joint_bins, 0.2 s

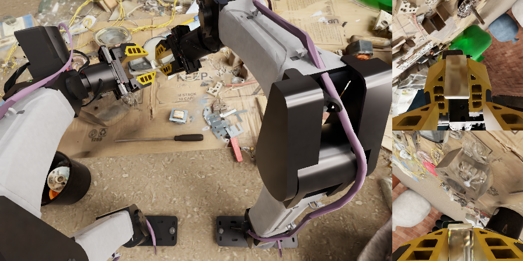R joints 16 107 91 -47 -48 79, 383 84 192, 9 80 -60, -75 -34 -57, 20. L joints 19 79 53 -18 65 -102, 351 112 221, 59 -76 -29, 74 34 59, 38. Camera 38 -9 573, 39 2 -92, 1 -100 -2

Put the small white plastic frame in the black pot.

128 128 128 128 128 128 38 125 130 127 135 126 123 101
